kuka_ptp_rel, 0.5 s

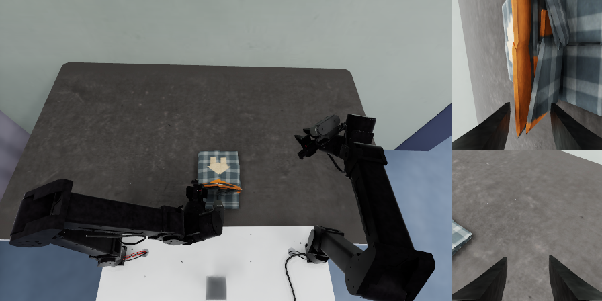R joints -11 61 48 -30 -36 -31, 316 -267 189, 66 45 -59, 56 -83 -1, 36. L joints -82 83 38 -20 -55 29, 173 49 85, 81 -14 -57, -57 8 -82, 35. Camera -98 -17 832, 49 -2 -87, -1 -100 1

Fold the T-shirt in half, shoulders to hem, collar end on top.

R: GRIP(36.1)
L: PTP_REL {A1 -7.52, A2 -5.54, A3 11.76, A4 -27.73, A5 -2.73, A6 -12.71}
L: GRIP(36.0)
